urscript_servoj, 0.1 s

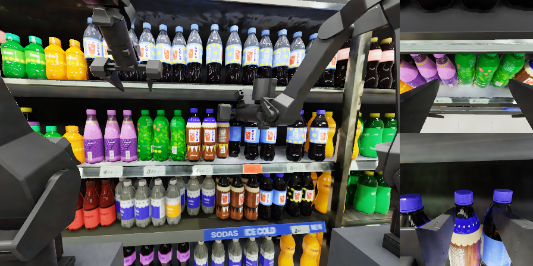R joints 20 97 39 62 8 0, 448 -106 216, 97 22 6, 22 -97 0, 45. L joints -1 69 73 -44 -1 0, 352 250 287, 77 1 -64, 1 -100 0, 86. Camera -134 77 194, 99 -8 -11, -8 -100 1
servoj([0.3555, 1.6905, 0.6726, 1.0785, 0.1356, -0.0087]) # right
rq_move(120) # right
servoj([-0.0101, 1.2090, 1.2778, -0.7603, -0.0137, -0.0056]) # left
rq_move(0) # left

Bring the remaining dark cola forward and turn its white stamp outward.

servoj([0.3681, 1.7336, 0.7300, 1.0652, 0.3589, -0.0116]) # right
rq_move(118) # right
